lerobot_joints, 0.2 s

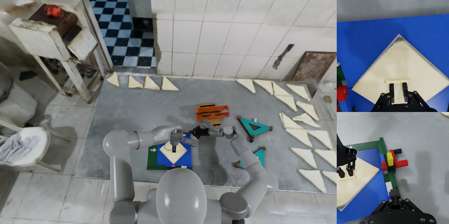R joints 48 48 -66 -68 50 -5 57, 496 -119 65, 19 90 -38, 98 -21 -1, 0. L joints -101 7 122 -85 -65 53 -34, 389 1 26, 0 0 -100, -100 4 0, 16. Camera 14 45 1227, 49 -1 -87, -1 -100 0
{"right_j1.pos": 48.5, "right_j2.pos": 48.4, "right_j3.pos": -65.5, "right_j4.pos": -67.6, "right_j5.pos": 49.7, "right_j6.pos": -5.3, "right_j7.pos": 57.2, "right_grip.pos": 0, "left_j1.pos": -100.6, "left_j2.pos": 7.1, "left_j3.pos": 121.7, "left_j4.pos": -84.9, "left_j5.pos": -65.1, "left_j6.pos": 53.3, "left_j7.pos": -34.1, "left_grip.pos": 23}

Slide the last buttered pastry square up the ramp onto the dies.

{"right_j1.pos": 48.5, "right_j2.pos": 48.4, "right_j3.pos": -65.5, "right_j4.pos": -67.6, "right_j5.pos": 49.7, "right_j6.pos": -5.3, "right_j7.pos": 57.2, "right_grip.pos": 0, "left_j1.pos": -100.4, "left_j2.pos": 5.7, "left_j3.pos": 121.4, "left_j4.pos": -83.8, "left_j5.pos": -65.7, "left_j6.pos": 53.7, "left_j7.pos": -33.9, "left_grip.pos": 23}
